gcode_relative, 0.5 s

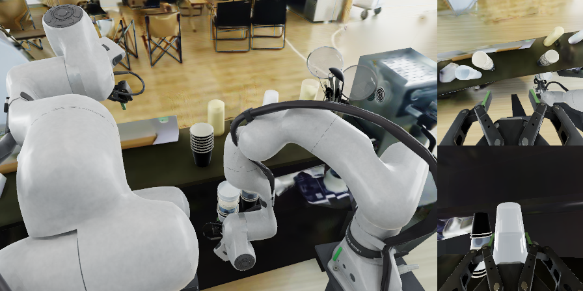R 410 -4 87, 89 -3 -46, 4 100 1, 71. L 349 360 718, 48 -1 -88, -1 -100 0, 91. Camera -462 205 1209, 76 -15 -63, -18 -98 1

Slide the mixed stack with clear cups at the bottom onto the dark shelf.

T1 G91 G1 X53.6 Y-1.2 Z-2.0 A-0.1 B0.0 C0.1 S31.3
T2 G91 G1 X0.0 Y0.0 Z0.0 A0.0 B0.0 C0.0 S90.6
